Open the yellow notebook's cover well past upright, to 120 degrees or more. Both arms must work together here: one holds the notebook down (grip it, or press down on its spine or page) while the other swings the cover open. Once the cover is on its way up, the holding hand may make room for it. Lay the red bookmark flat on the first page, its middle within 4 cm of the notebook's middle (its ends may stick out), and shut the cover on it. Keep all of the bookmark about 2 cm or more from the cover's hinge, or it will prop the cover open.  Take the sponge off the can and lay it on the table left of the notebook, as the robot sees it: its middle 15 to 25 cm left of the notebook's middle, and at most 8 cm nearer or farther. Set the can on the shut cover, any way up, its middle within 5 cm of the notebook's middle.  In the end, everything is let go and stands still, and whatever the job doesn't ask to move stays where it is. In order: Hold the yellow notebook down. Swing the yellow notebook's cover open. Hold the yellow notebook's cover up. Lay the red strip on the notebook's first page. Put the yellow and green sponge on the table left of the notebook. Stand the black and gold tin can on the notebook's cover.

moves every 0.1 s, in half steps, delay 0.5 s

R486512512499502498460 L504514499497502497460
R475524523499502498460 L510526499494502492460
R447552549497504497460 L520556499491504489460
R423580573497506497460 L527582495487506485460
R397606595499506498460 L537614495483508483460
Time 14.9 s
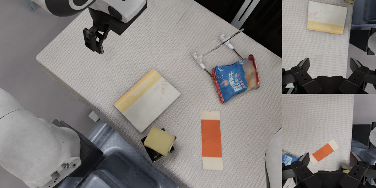C571 R580635257499600498437498423085e506549167 L483636336498600497439496421085e410549247

R383622606497508500460 L545636491480510483460
R378628610496508501472 L549648490479510481473
R380628612496508501487 L552654490479510481488
R382628612494508502500 L552654493480510483500
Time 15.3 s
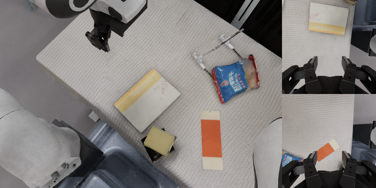C571 R577637260502600498436499423048e506548168 L484638337501600497438498421047e410548249

R381626613494510502500 L549654496480510483500
R384630613495510504500 L540648498480510485500
R389632614494508502499 L531642500481508487499
R407638601494508502499 L524628503484508487499
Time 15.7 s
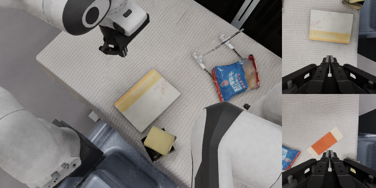C571 R561652275506600497434501425002e510545177 L490655336511599490435499424001e415544258

R423640588494508502499 L521616509487508488499
R443632572494508502499 L515598511489508491499
R457622557494506502499 L510586512491508492499
R468598543495504504499 L507568512493506495499
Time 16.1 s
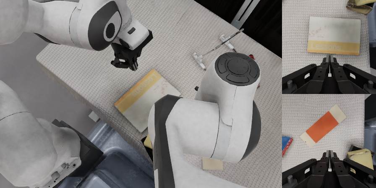C571 R544669289508600495431502427002e519542196 L497676335522596480432500427001e428541276

R476578533 L506554510496504495499
R488548523 L506534508
R496528517 L507520505
R497512513 L505512503
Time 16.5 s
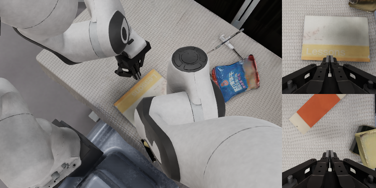C571 R533687300510599493429502430002e531544219 L499691334528592472430500429001e444543289

R501508510 L506508500
R499506508 L504506499
R500508506 L502508499
R498508504 L502508499
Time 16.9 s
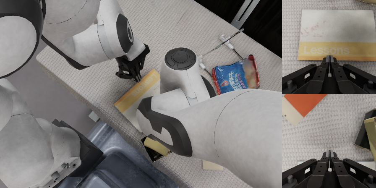C571 R529697304507599490428498431002e538550231 L499698335529591470429500430001e452546295

R498508504 L502506499
R498508501
R500506503
hold
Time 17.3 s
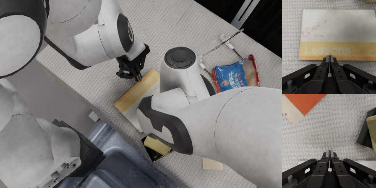C571 R529698305508599491428499431002e538550232 L500699336530591471429501430001e453546296

hold
hold
hold
hold
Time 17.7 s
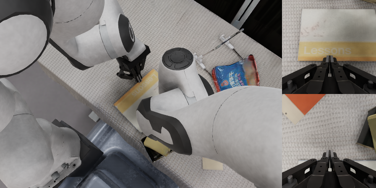C571 R529698305508599491428500430002e538551233 L500700335529591470428500430001e454547296

hold
R500506500 L497504500
R498516501 L496510501
R497522503 L496514501
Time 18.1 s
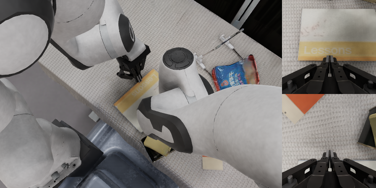C571 R529699306508599491428500431002e538551234 L500700336529591470428500430001e454547296

R495526504 L496518501
R494524505 L496518501
R495520507 L497518503
R495514507 L498516504
R495510507 L500514506
R495506507 L500512506
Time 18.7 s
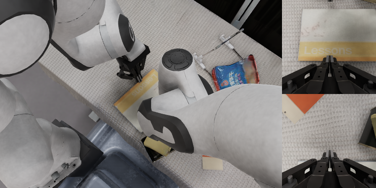C571 R529700306509599491428500430002e539552235 L500700335530590470428501430001e455547297

R495504507 L501512504
R497502505 L500510503
R498502504 L500508503
L500508503
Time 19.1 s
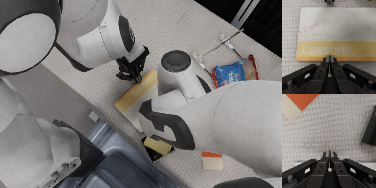C571 R529703306508599491428499430002e540553237 L500702335530590469428500430001e456547298

L500508503
L500506503
L500506503
L500504503
